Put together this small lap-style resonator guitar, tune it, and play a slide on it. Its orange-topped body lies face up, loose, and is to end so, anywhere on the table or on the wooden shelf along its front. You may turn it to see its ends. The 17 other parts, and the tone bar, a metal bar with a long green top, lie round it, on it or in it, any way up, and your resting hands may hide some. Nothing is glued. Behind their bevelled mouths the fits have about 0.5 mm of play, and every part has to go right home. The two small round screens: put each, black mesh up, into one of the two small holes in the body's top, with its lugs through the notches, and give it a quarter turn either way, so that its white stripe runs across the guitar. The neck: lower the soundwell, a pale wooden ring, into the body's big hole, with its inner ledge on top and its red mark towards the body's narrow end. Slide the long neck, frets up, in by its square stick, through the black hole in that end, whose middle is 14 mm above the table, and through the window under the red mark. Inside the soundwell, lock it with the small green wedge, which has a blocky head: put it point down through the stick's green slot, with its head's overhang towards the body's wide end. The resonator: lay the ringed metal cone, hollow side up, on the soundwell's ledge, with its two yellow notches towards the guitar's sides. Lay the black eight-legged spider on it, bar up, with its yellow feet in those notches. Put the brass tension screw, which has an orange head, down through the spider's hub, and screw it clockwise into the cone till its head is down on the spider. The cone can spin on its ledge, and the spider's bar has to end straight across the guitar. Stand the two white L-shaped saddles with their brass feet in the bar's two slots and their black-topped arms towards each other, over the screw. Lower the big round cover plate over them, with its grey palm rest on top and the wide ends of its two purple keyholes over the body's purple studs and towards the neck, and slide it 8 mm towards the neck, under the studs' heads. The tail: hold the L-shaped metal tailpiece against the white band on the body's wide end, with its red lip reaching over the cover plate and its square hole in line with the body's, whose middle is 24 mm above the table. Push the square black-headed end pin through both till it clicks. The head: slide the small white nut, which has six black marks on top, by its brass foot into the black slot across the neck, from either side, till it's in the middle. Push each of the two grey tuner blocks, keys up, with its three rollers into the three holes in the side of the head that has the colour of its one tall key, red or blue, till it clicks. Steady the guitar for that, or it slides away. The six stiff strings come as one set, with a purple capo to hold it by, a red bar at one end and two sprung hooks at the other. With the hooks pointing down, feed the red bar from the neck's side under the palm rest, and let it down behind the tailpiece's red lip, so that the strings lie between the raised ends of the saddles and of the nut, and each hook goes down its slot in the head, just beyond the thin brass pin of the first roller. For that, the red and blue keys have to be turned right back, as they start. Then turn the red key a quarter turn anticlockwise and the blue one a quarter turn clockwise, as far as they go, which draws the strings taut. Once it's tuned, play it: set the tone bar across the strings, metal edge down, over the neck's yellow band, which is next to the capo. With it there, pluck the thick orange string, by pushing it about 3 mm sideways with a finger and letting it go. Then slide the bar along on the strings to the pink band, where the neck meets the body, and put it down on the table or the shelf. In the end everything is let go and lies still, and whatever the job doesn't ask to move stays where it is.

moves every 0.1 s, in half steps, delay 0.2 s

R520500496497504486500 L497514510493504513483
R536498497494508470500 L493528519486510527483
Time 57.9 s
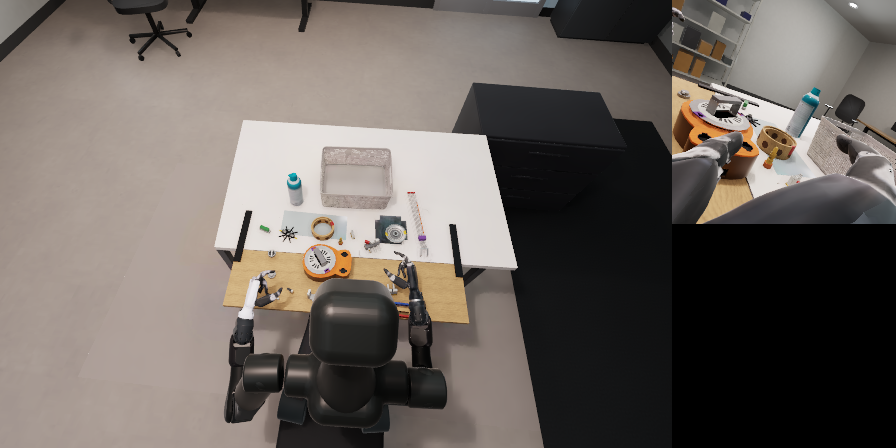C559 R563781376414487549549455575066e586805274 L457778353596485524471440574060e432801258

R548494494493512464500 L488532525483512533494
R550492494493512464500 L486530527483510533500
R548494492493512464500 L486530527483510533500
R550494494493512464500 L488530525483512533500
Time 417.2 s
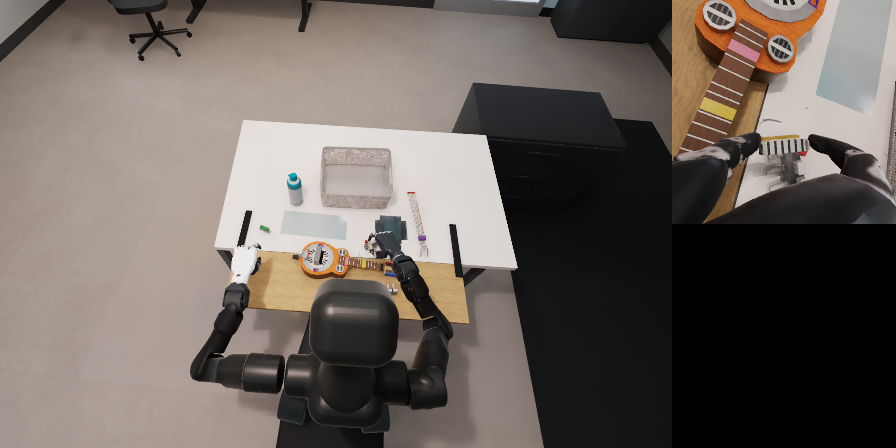C559 R546788395445580526485460591033e597785312 L440777381546575548509443582031e408786285

R519508442504520504490e452562432
R512516443502522506490e432564429
R517520438502530504490
R511528433500532506490
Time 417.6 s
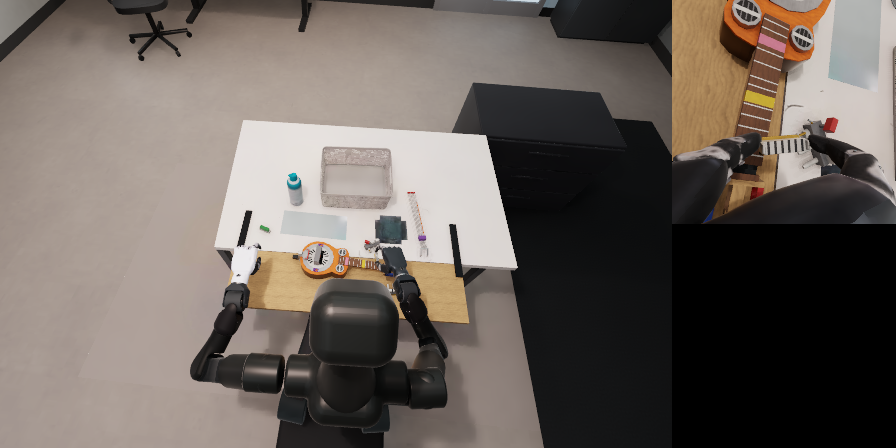C559 R553789384453579540501455590033e591796298 L440777381546575548509443582031e408786285

R511534439496530504490e415544420
R505528457494518506490
R496532474489508507490
R501536486482506503490e453510488
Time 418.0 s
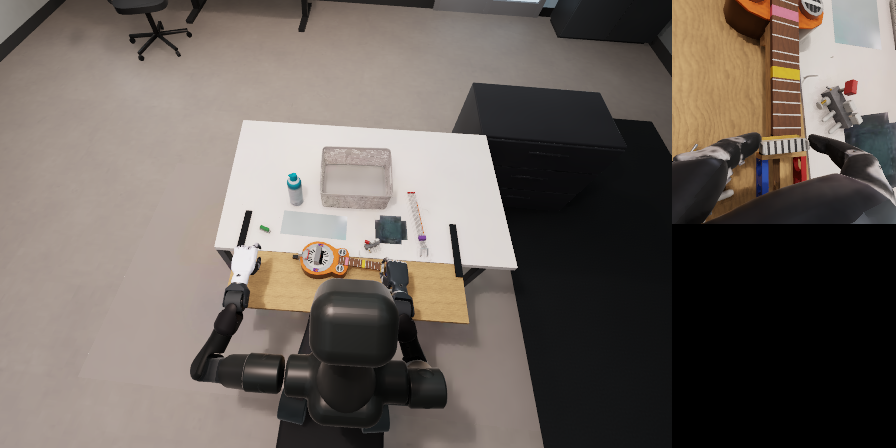C559 R555794373460578548518456588033e579804287 L440777381546575548509443582031e408786285

R504530494484504503490e447508494
R500524496486504505490
R500520494490504503490
R500514502492502501490e462502503
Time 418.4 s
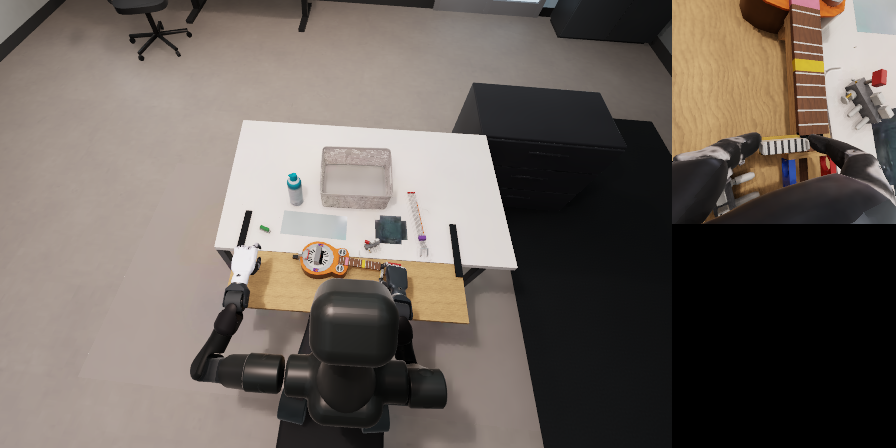C559 R556799371460582541521465591033e571806284 L440777381546575548509443582031e408786285

R502514506490502501490e454500508
R499514508490502505490
R499510510490500503490
R503510508492500501490e473496516
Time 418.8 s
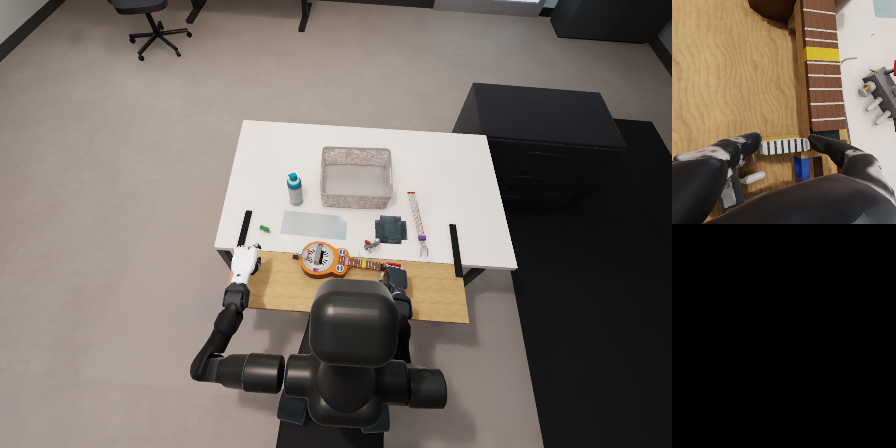C559 R556802372460584536522471593033e566806285 L440777381546575548509443582031e408786285

R503502508e473498508
R496500502
hold
hold
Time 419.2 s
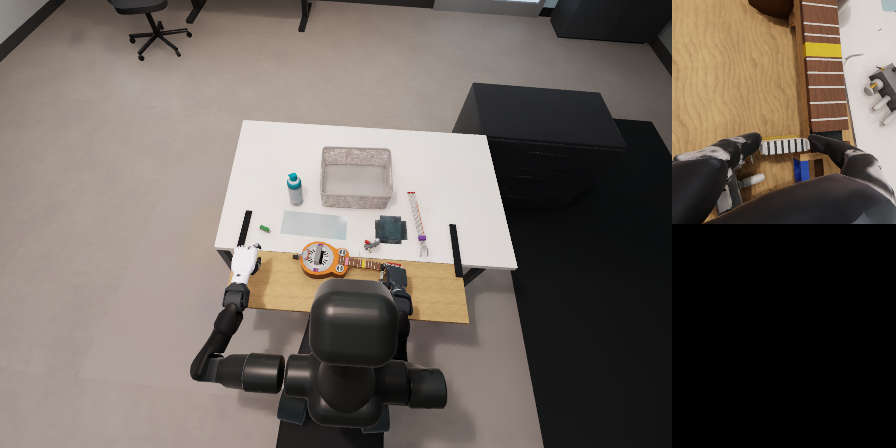C559 R556803373459585533522474594033e563805287 L440777381546575548509443582031e408786285

hold
hold
hold
hold
R502500504
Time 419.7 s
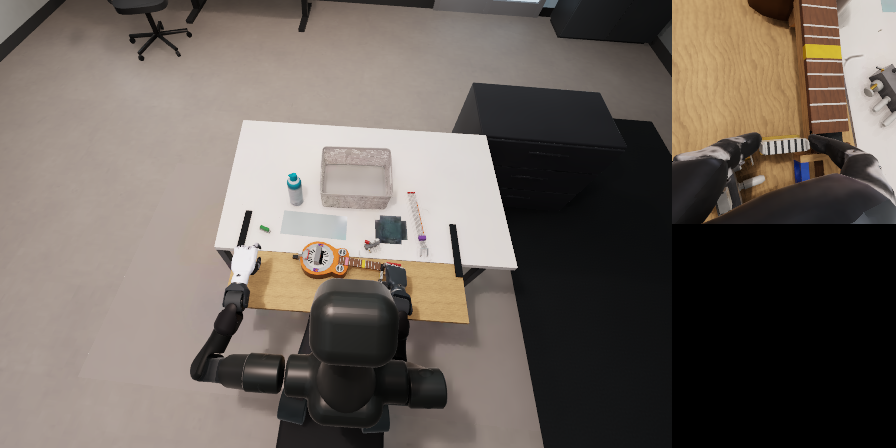C559 R556803373459585533522475594033e562805287 L440777381546575548509443582031e408786285

R503498508
R501498510
R501498510502500500490
R500500506e490500499
Re490500499
hold
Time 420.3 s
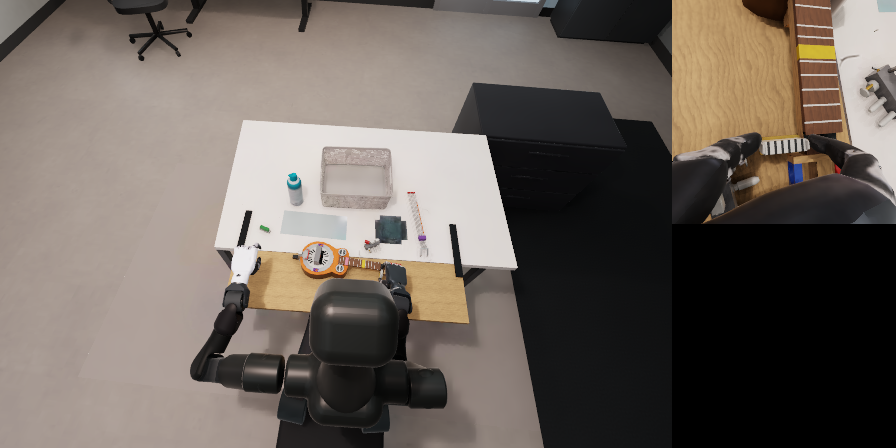C559 R557803374460585533522474594033e562805288 L440777381546575548509443582031e408786285

hold
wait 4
R500500504
R500500506
R503500508
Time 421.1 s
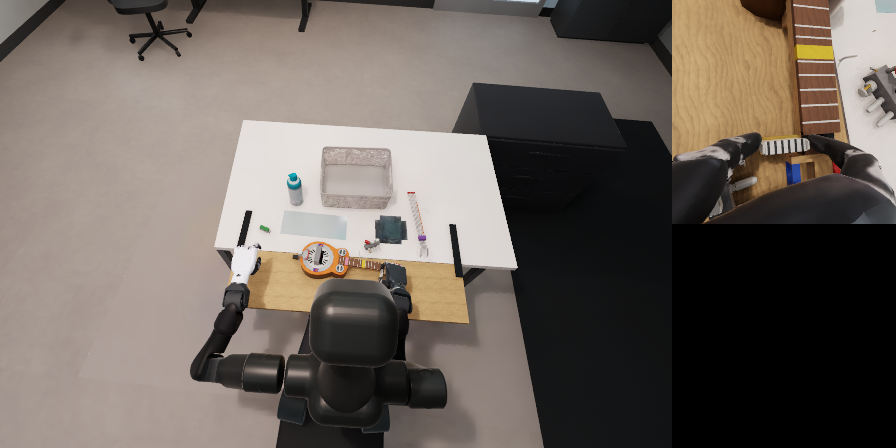C559 R556803375459585533522474594033e561805288 L440777381546575548509443582031e408786285

R503498508
R501498512
R503498516
R503496512
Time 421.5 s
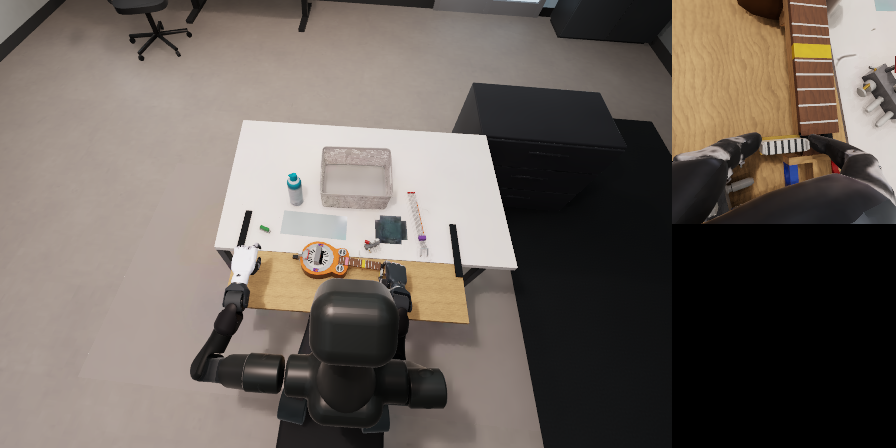C559 R556804376459585533522474594033e561804289 L440777381546575548509443582031e408786285

R503498510
R503498512
R501498512
R501498514
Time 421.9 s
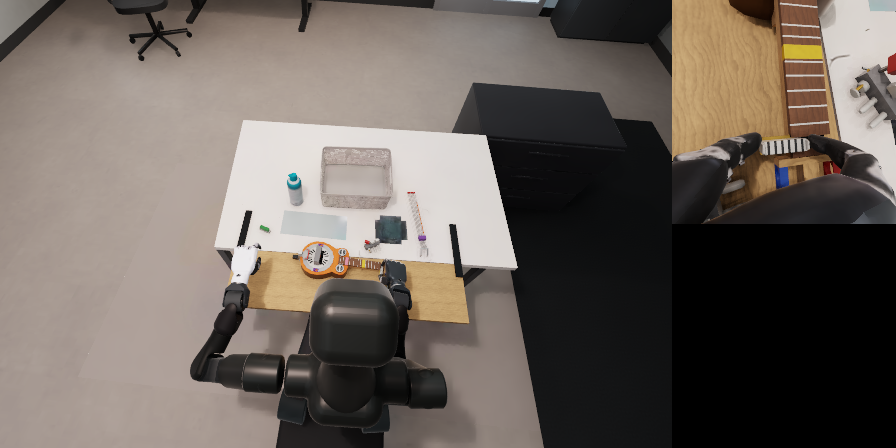C559 R557804378459585533523474594033e561804291 L440777381546575548509443582031e408786285

R503498516
R503498512
R503498512
R503498514
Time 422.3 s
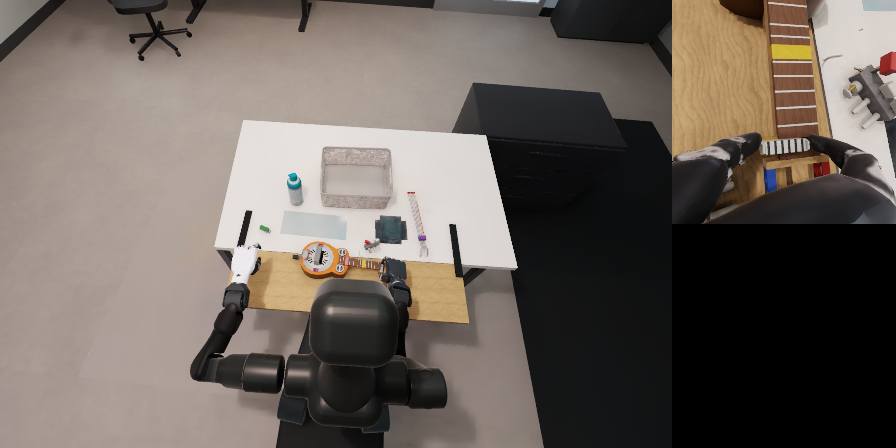C559 R557804381459585533522474594033e562803293 L440777381546575548509443582031e408786285

R503498510
R503498508
R501498508
R500498506
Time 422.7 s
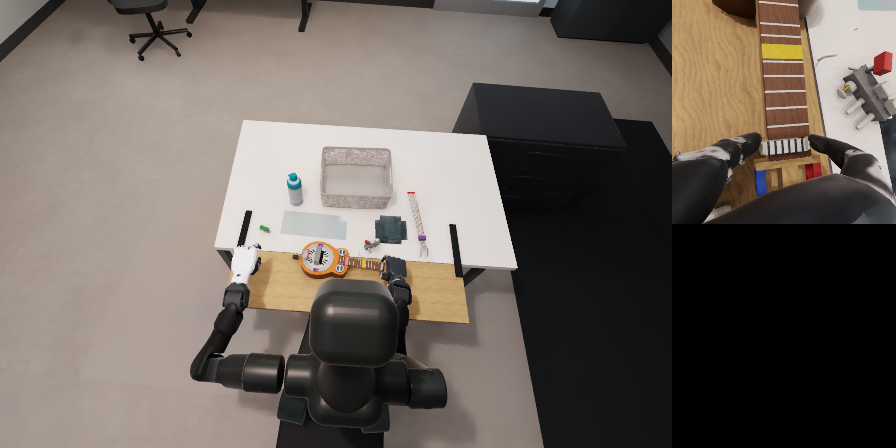C559 R557804382459585533522474594033e562803294 L440777381546575548509443582031e408786285

hold
hold
hold
R500500502
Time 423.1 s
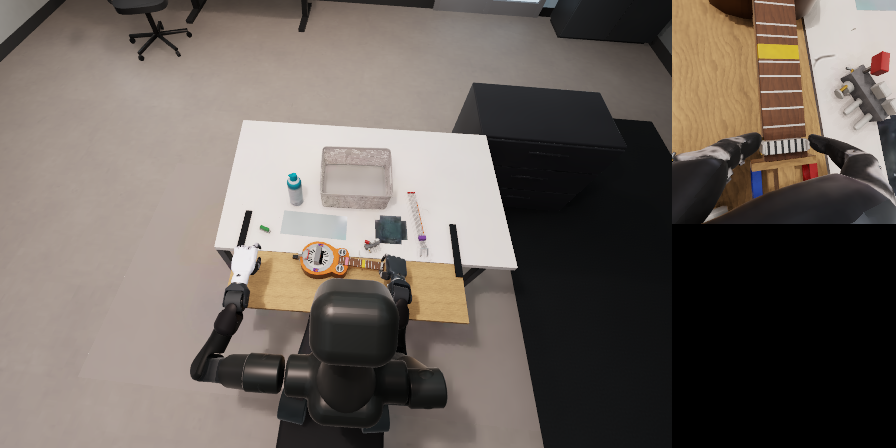C559 R557803383459585533522474594033e562803295 L440777381546575548509443582031e408786285

R500500504
R500500504
R502500504
hold
hold
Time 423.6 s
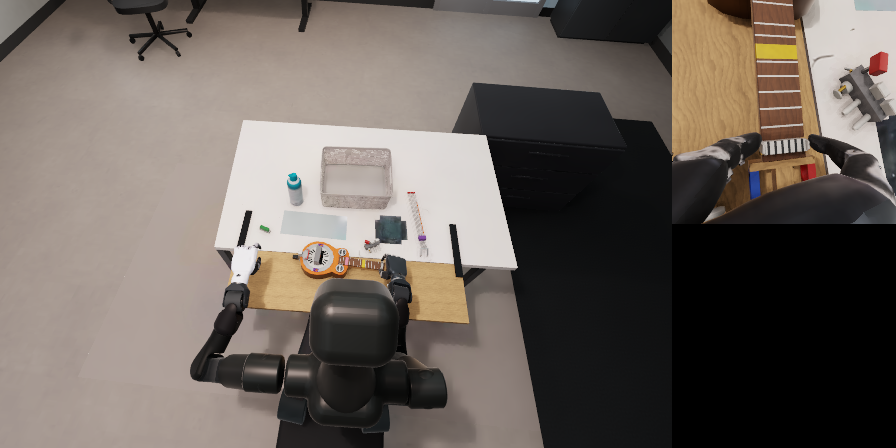C559 R557803383459585533522474594033e562803295 L440777381546575548509443582031e408786285

hold
hold
R500498502
R500498504
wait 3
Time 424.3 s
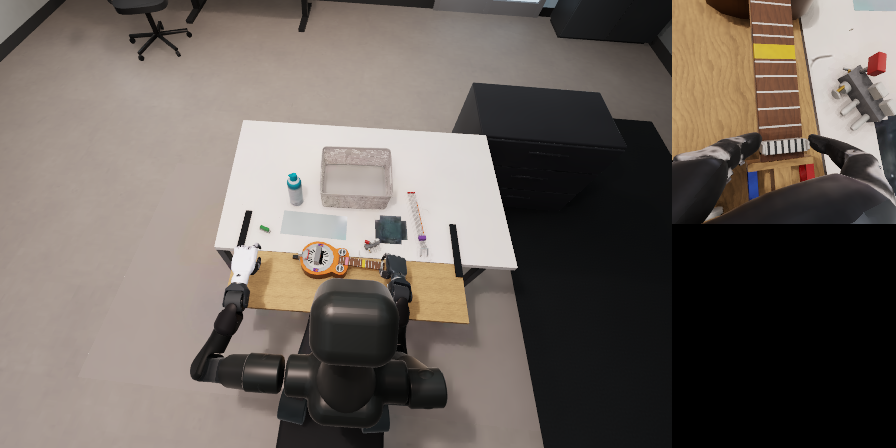C559 R558803384459585533522474594033e562802295 L440777381546575548509443582031e408786285

hold
R500500500502500500528
R500500500502500500528
R500502498500500500515
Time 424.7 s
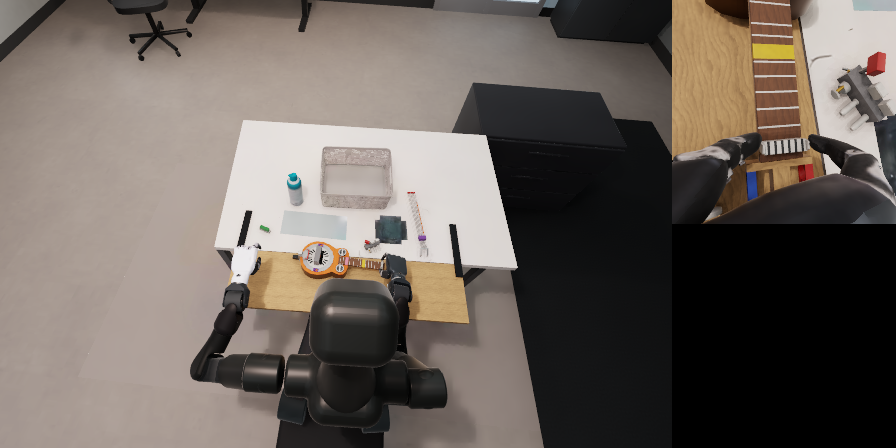C559 R558803384459585533522474594038e562802296 L440777381546575548509443582031e408786285

hold
hold
hold
hold
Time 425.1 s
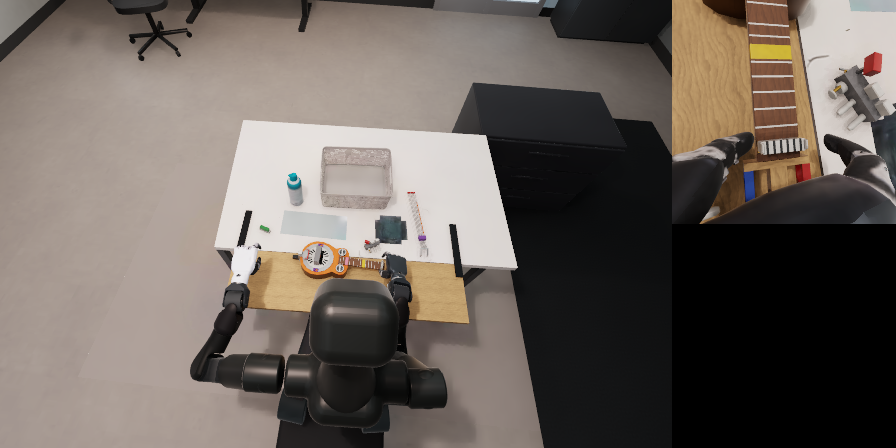C559 R558803385459585534522473594051e562802296 L440777381546575548509443582032e408786285

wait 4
R500500500500500500467
R500500500500500500467
R500500500500500500488
R500500498500500500492
R500500498500500500492
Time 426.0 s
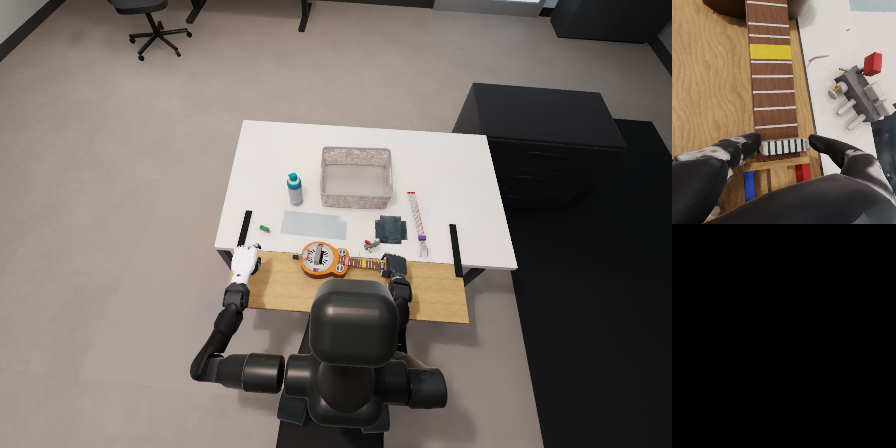C559 R558803385459585534522473594033e562802296 L440777381546575548509443582032e408786285

R500500500500500500492
hold
hold
R500500498
hold
hold
R500500498
R500500496
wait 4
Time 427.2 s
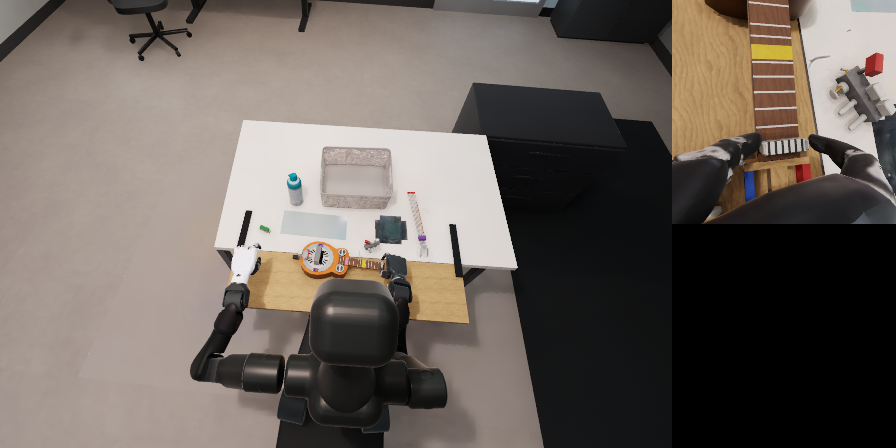C559 R558803384459585534522473594033e562802295 L440777381546575548509443582032e408786285

hold
hold
hold
R500500498
R498500496
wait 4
R500500500500500500526
R500502500500500500526
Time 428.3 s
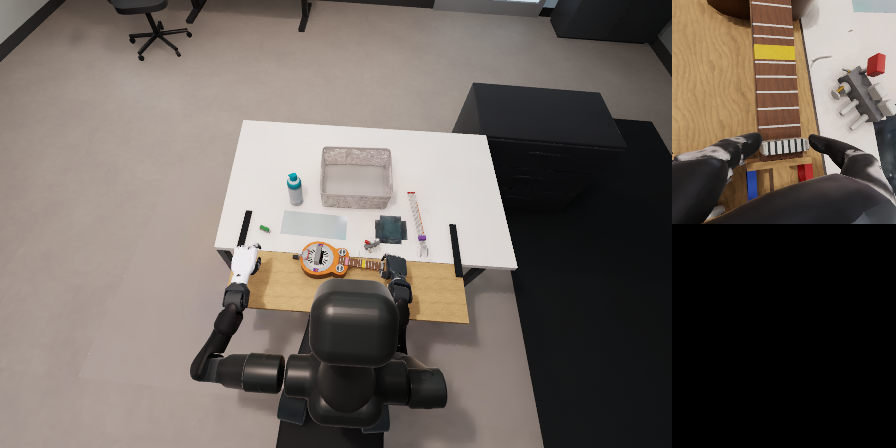C559 R557803383459585534522473594033e562803295 L440777381546575548509443582032e408786285

R500502500500500500513
hold
hold
hold
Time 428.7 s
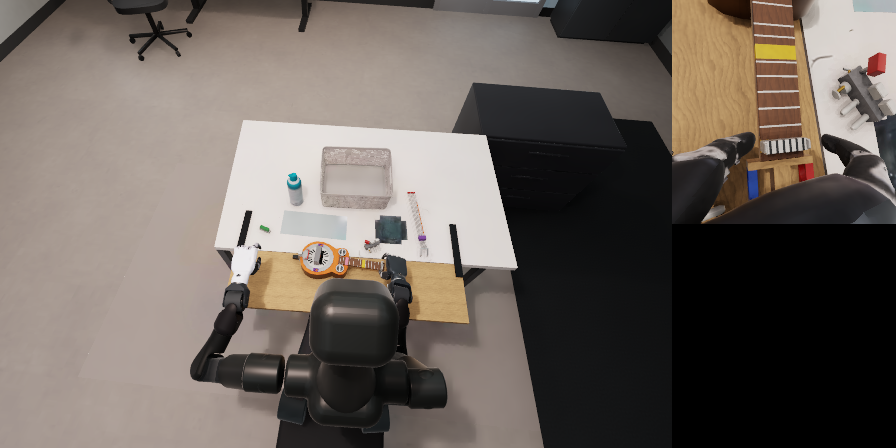C559 R558803383459585534522473594048e563803295 L440777381546575548509443582032e408787286

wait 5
R509476493500498502500 L528504500498502500525
R517450487500496504500 L554510502494506500525
R523462482501492510500 L578514502492510499513
R521484480501488516500 L581508504496510498500e563544537
R524506474495486516500 L583508503496510496500e569542535
